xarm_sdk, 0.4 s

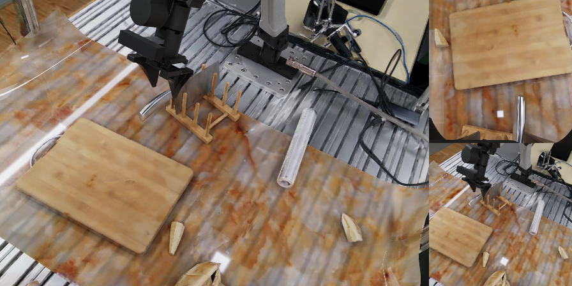R 418 -109 164, 47 4 -88, -6 -99 -8, 58. Camera 935 235 800, -56 -21 -80, -50 85 13
arm.set_servo_cartesian([417.8, -109.2, 163.5, -174.8, -27.8, -6.1])
arm.set_gripper_position(671)

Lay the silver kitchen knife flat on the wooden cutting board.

arm.set_servo_cartesian([343.5, -120.1, 165.1, -168.4, -23.3, -11.8])
arm.set_gripper_position(680)
